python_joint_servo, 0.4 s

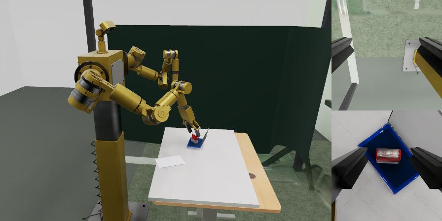R joints -37 89 55 -71 26 91 7, 513 -5 74, 31 29 -91, 68 -73 1, 63. L joints 33 50 -64 -113 -78 134 -69, 354 475 137, 0 -3 -100, 0 -100 3, 91. Camera 482 -1497 774, -10 93 -34, 99 10 0
right.servo_j([-0.639, 1.558, 0.959, -1.232, 0.457, 1.583, 0.130])
right.gripper.move(0.063)
left.servo_j([0.583, 0.865, -1.109, -1.976, -1.357, 2.343, -1.207])
left.gripper.move(0.091)

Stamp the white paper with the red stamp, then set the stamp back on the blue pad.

right.servo_j([-0.647, 1.571, 0.961, -1.181, 0.447, 1.542, 0.114])
right.gripper.move(0.064)
